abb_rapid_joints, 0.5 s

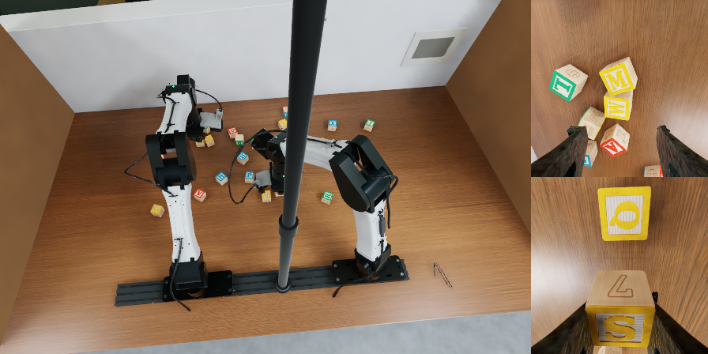R joints 39 113 79 -57 -1 -50, 278 -22 68, -1 1 -100, 100 -2 -1, 29. L joints 0 140 128 -66 0 90, 525 253 85, 21 0 -98, -98 -2 -21, 55. Camera -172 47 920, 51 -2 -86, -8 -100 -2
T_ROB_R: MoveAbsJ [38.9,112.6,79.2,-56.7,-0.7,-50.4], vmax, fine, tool0;
T_ROB_R: g_MoveTo 29.4;
T_ROB_L: MoveAbsJ [0.3,139.9,127.7,-65.6,0.3,89.8], vmax, fine, tool0;
T_ROB_L: g_MoveTo 55.5;

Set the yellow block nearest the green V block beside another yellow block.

T_ROB_R: MoveAbsJ [39.3,113.1,79.4,-56.1,-0.1,-51.5], vmax, fine, tool0;
T_ROB_R: g_MoveTo 12.5;
T_ROB_L: MoveAbsJ [0.8,139.6,127.2,-64.4,0.2,90.9], vmax, fine, tool0;
T_ROB_L: g_MoveTo 56.4;
